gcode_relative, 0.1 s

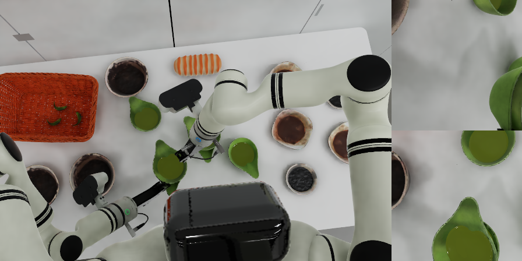R 227 20 150, -17 27 -95, 45 -83 -32, 15. L 161 88 98, 34 -58 -74, 38 -64 67, 7. Camera 98 12 1032, 21 -2 -98, -10 -99 0

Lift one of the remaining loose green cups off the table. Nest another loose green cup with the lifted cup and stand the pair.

T1 G91 G1 X-5.3 Y-24.0 Z-8.6 A2.3 B0.8 C-3.6 S15.2
T2 G91 G1 X-0.3 Y0.2 Z-6.9 A0.0 B0.0 C0.0 S0.0
